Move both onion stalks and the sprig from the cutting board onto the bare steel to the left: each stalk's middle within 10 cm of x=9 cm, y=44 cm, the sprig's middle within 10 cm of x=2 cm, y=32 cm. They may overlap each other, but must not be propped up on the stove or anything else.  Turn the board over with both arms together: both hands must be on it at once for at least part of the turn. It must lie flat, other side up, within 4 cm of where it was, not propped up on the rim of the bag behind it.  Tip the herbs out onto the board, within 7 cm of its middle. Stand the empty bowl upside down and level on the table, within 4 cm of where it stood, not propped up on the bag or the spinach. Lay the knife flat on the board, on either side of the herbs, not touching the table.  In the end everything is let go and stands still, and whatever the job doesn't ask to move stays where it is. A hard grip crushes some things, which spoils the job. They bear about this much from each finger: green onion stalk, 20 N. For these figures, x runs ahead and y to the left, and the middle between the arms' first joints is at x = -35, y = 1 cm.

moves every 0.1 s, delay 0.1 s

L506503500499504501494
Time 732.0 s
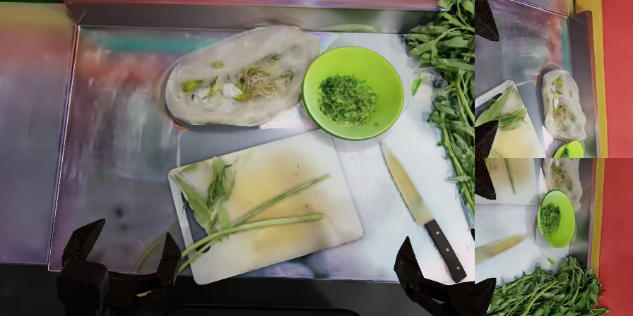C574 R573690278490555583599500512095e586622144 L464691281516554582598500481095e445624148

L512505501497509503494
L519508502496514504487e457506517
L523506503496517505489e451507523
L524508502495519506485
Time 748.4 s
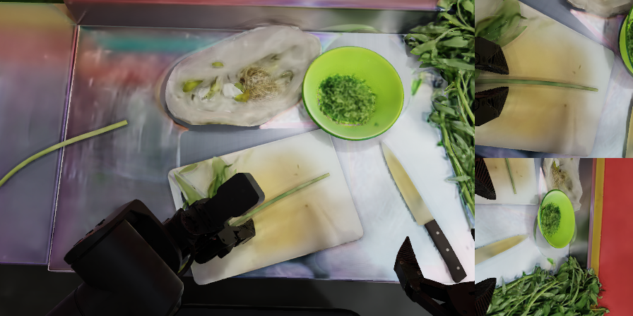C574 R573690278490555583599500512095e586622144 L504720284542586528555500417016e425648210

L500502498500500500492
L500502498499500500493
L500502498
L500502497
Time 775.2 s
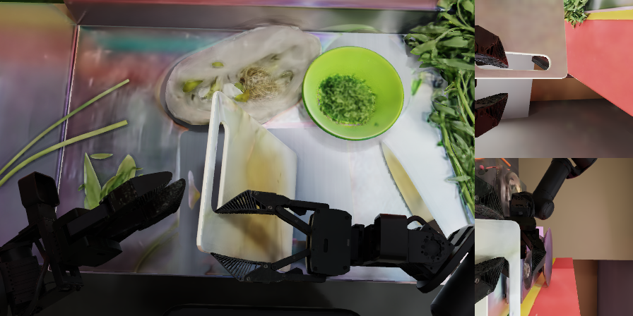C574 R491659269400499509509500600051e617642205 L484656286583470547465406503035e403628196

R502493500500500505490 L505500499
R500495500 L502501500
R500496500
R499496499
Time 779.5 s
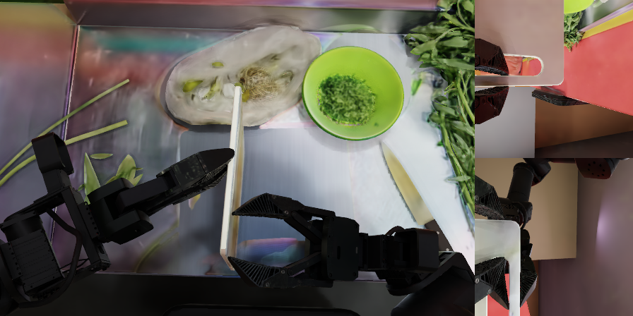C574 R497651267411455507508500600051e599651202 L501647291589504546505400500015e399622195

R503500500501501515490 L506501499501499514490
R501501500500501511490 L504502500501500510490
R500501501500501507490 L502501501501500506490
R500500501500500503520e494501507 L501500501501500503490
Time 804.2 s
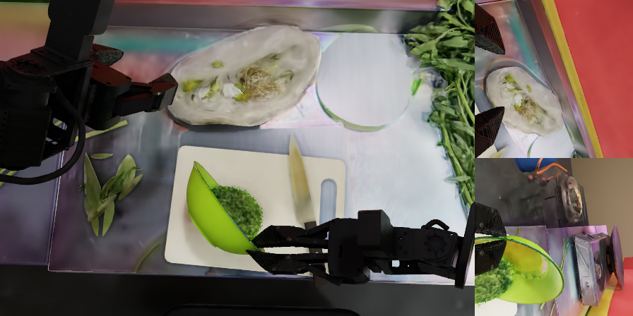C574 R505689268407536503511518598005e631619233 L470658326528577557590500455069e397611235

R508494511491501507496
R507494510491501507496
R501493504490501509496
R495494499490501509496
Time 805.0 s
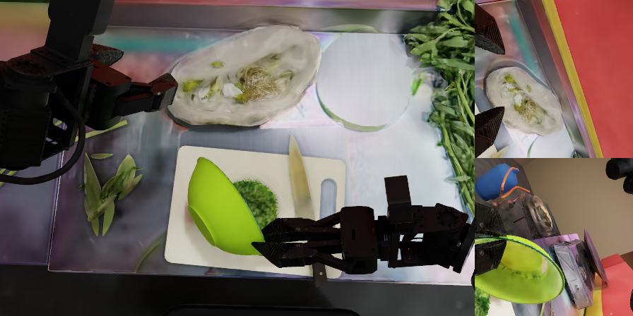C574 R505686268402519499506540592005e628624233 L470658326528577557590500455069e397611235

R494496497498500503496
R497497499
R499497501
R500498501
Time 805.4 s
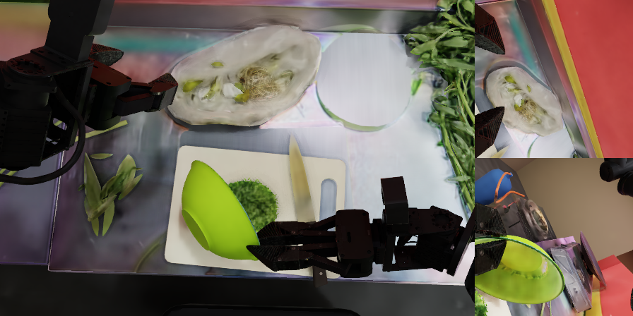C574 R504685268401516498505542591005e628625232 L470658326528577557590500455069e397611235

R499498501
R499498501
R500498501
R500498501
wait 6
R504495504496503501496
R507489508493507501496
R511485511490510501496
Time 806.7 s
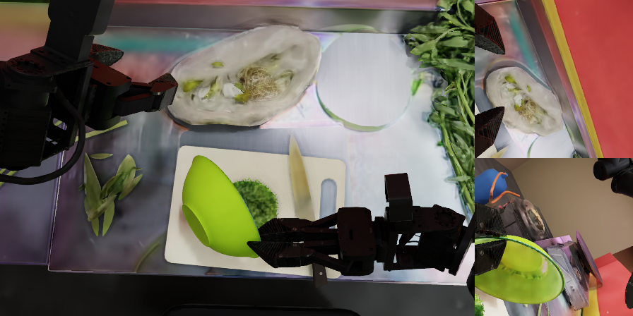C574 R505682270401515502509546588005e629623231 L470658326528577557590500455069e397611235

R514481513487513502496
R517483516487514502496
R517486515488514503496
R518491518489515504496
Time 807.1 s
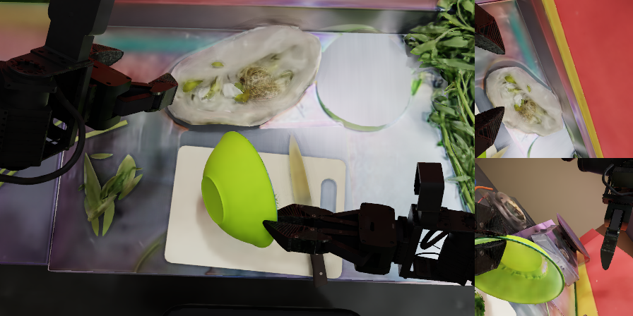C574 R511674277403512520523562575005e634619227 L470658326528577557590500455069e397611235

R520495519489515505496
R521498520489515505496
R520498521490515505496
R520498521490515505496
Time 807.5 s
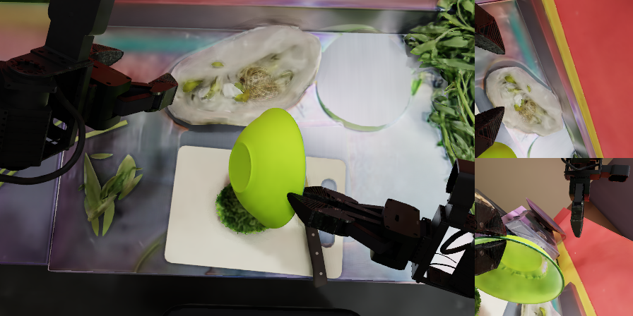C574 R521671287410507542533576557005e637617221 L470658326528577557590500455069e397611235

R520499520490515505496
R520499520490516505496e503502487
R519499521490516506496e501503487
R520501522491515507496
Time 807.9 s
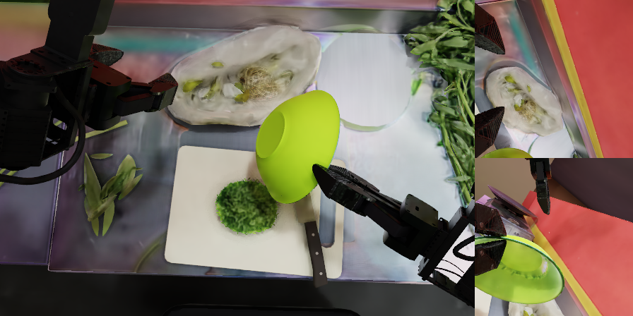C574 R529670296420506559536584540005e638617218 L470658326528577557590500455069e397611235

R520503523491515507496
R518504525492515507496
R517504525493515508496
R517507526493515509496
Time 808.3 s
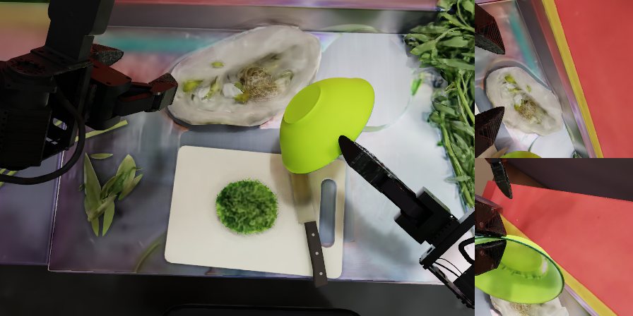C574 R538671307435506576534592522005e637620216 L470658326528577557590500455069e397611235

R517510527494515509496
R509507516497509506496
R508507517498509506496
R514510525497512508496
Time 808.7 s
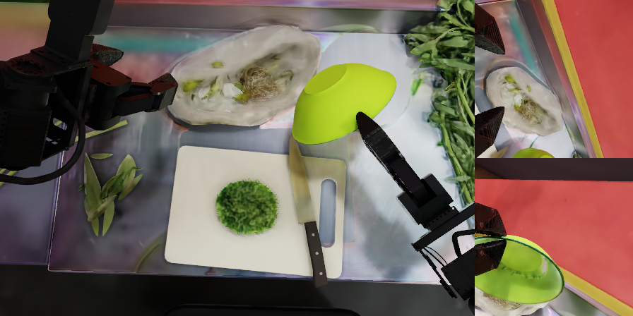C574 R545674316448504586526596512005e633625216 L470658326528577557590500455069e397611235

R510508519498509506496e487517495
R510508518498509506496e486518494
R515512524496513509496
R510509518497510507496
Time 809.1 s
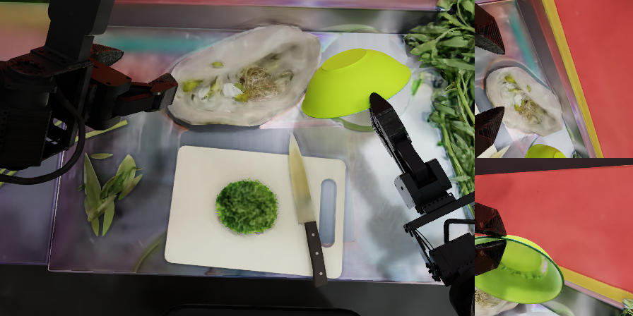C574 R552678326463502593517598504005e627632216 L470658326528577557590500455069e397611235

R508508519498509507496
R514512525497512508496
R510508519498510506496
R504515512498508507496
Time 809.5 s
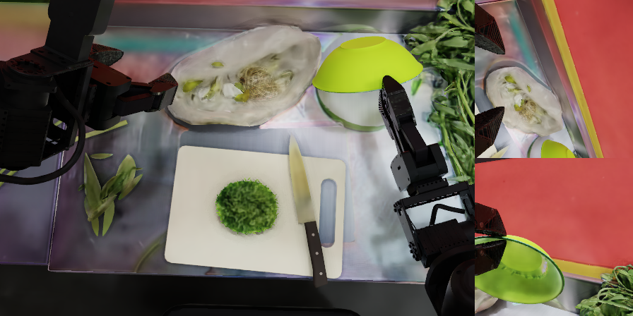C574 R557681334477502597508600500005e620638217 L470658326528577557590500455069e397611235

R503528511497510509496
R499524506498506505496
R496512501
R499502499499500500514e497503495
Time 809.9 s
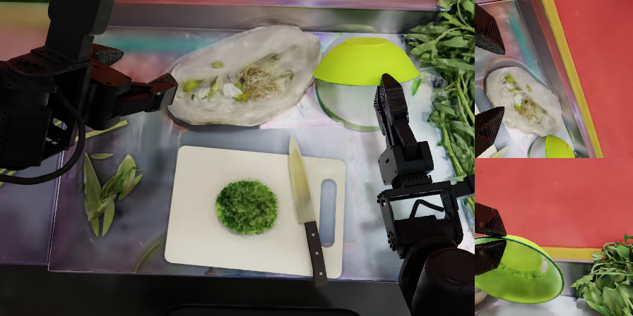C574 R559689337485503599501600497005e614642217 L470658326528577557590500455069e397611235

R498497498499500500511e500501494
R498501491496500500520
R500509486493499499514
R501514483492499498521
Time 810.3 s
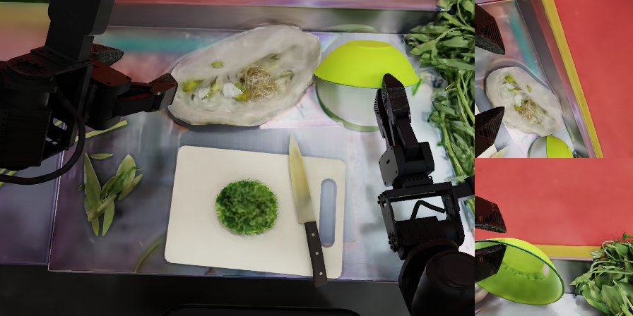C574 R559689334486509599501600491025e615642215 L470658326528577557590500455069e397611235

R502518483491499498516
R500519485490499498525
R501521487488500498518
R499522491487500498527
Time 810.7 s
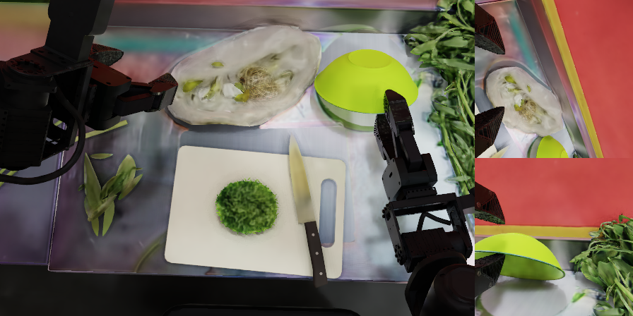C574 R560696329486523596503597478047e618640214 L470658326528577557590500455069e397611235

R499522494486499497520
R499522500486499497528
R498522504487499497520e496502507
R497523507487500497525e492504509
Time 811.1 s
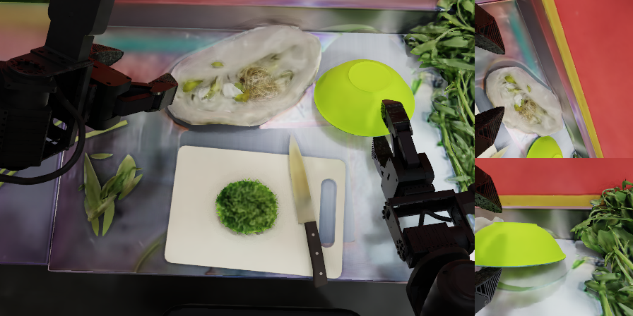C574 R560706328486543589507590457077e618639217 L470658326528577557590500455069e397611235

R496524509487500498518
R496520505489500498511
R498516501491499498505
R498509494495499499500
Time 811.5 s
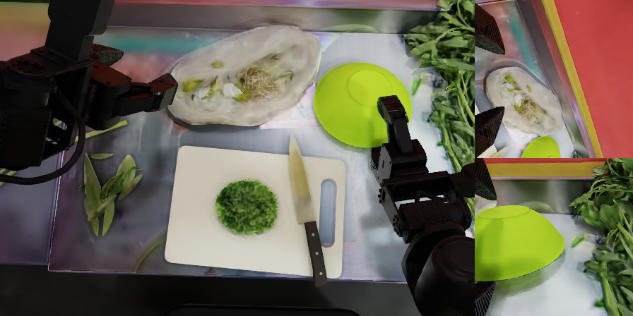C574 R560715330488558581509582443095e616640220 L470658326528577557590500455069e397611235

R499502492
R500502485
R502503481
R504496474
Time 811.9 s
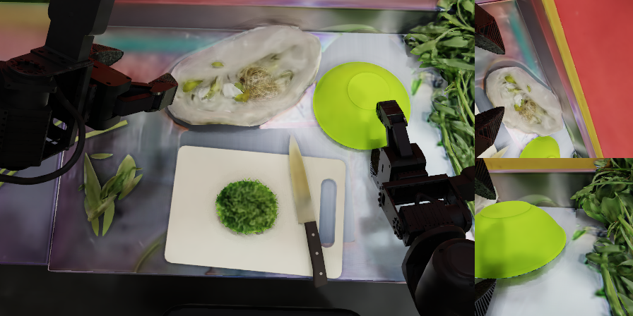C574 R560714325488558581509581442095e619639217 L470658326528577557590500455069e397611235

R505489468
R505477463e519489474
R506468461e522485474
R505469469
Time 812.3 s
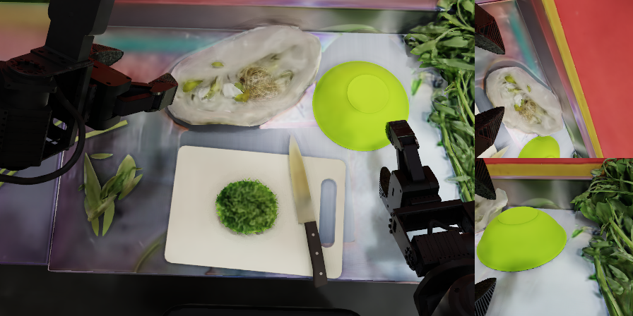C574 R562704314488558581509581443095e624636211 L470658326528577557590500455069e397611235

R503475476
R501487486
R500499493
R500503497
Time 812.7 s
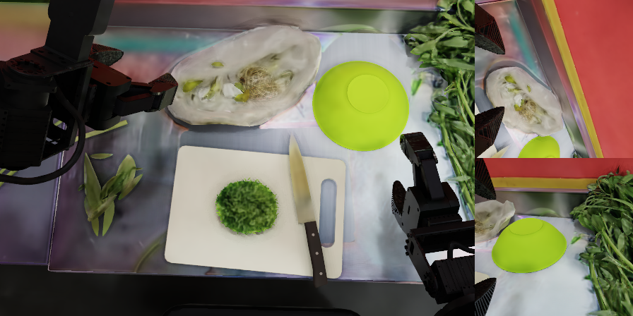C574 R563697308488558580509581442095e628632208 L470658326528577557590500455069e397611235

R499502497
R499502497
R499502498
R499502499
hold
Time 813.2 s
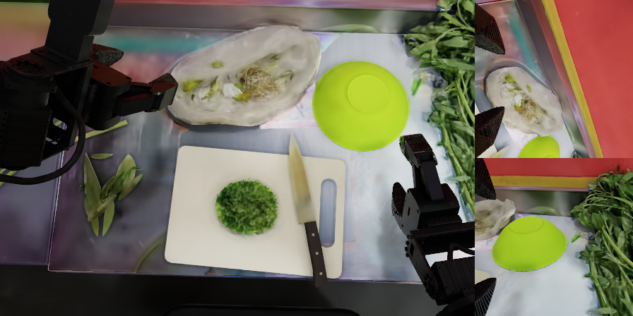C574 R563698308488559580509581442095e628632207 L470658326528577557590500455069e397611235

hold
hold
hold
hold
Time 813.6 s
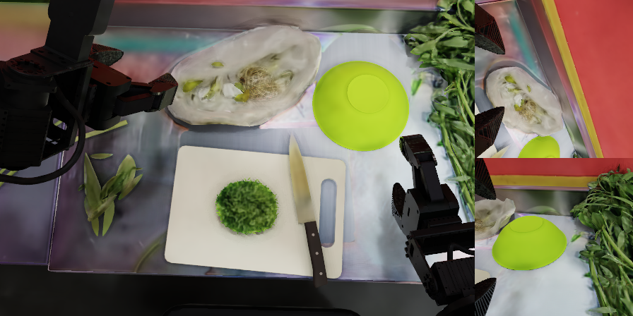C574 R563698308488559580509581442095e628632207 L470658326528577557590500455069e397611235

hold
hold
hold
hold
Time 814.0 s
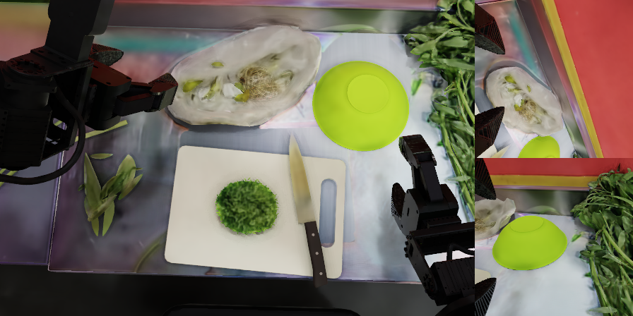C574 R563698308488559580509581442095e628632207 L470658326528577557590500455069e397611235

hold
hold
hold
hold
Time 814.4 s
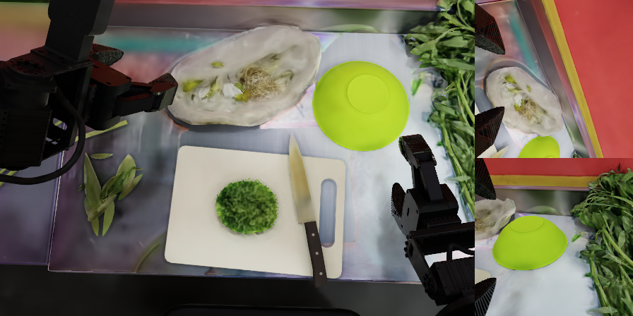C574 R563698308488559580509581442095e628632207 L470658326528577557590500455069e397611235

done
